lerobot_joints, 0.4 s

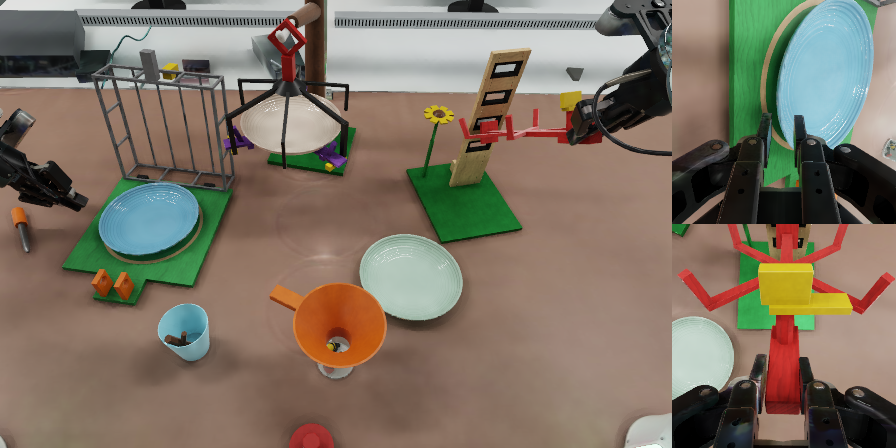R joints -4 -55 25 -159 25 131 -8, 367 -384 338, 40 9 -91, 22 -98 0, 22. L joints -2 17 14 -133 -58 122 59, 471 490 80, 1 -68 -74, -4 -74 68, 17. Camera -134 6 728, 65 -4 -76, -2 -100 3
{"right_j1.pos": -4.1, "right_j2.pos": -55.2, "right_j3.pos": 24.6, "right_j4.pos": -159.4, "right_j5.pos": 24.8, "right_j6.pos": 131.2, "right_j7.pos": -7.5, "right_grip.pos": 26, "left_j1.pos": -2.3, "left_j2.pos": 16.6, "left_j3.pos": 14.2, "left_j4.pos": -132.8, "left_j5.pos": -57.8, "left_j6.pos": 121.9, "left_j7.pos": 59.1, "left_grip.pos": 20}

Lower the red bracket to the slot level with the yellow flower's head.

{"right_j1.pos": -0.9, "right_j2.pos": -56.9, "right_j3.pos": 24.9, "right_j4.pos": -167.8, "right_j5.pos": 27.7, "right_j6.pos": 134.2, "right_j7.pos": -9.2, "right_grip.pos": 0, "left_j1.pos": -2.3, "left_j2.pos": 16.6, "left_j3.pos": 14.2, "left_j4.pos": -132.8, "left_j5.pos": -57.8, "left_j6.pos": 121.9, "left_j7.pos": 59.1, "left_grip.pos": 19}
